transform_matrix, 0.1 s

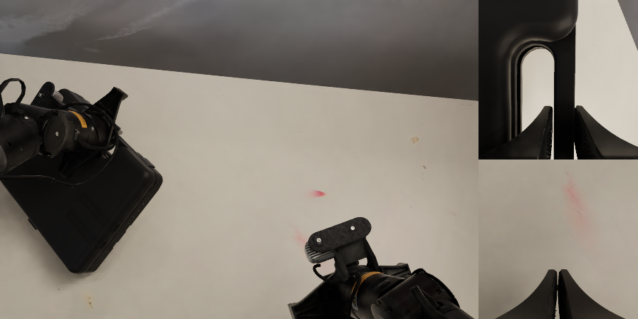R 237 -149 116, 41 20 -89, 45 -89 1, 0. L 452 235 131, 60 -7 -80, 65 -53 54, 13. Camera 13 -43 736, 56 7 -82, 12 -99 0
right matrix: 0.795 0.447 0.409 0.237 0.401 -0.894 0.198 -0.149 0.454 0.007 -0.891 0.116; gripper: 0.000
left matrix: 0.461 0.654 0.600 0.452 0.846 -0.529 -0.073 0.235 0.270 0.541 -0.797 0.131; gripper: 0.013

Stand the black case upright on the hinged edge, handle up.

left matrix: 0.292 0.556 0.778 0.470 0.927 -0.364 -0.088 0.244 0.235 0.747 -0.622 0.177; gripper: 0.000
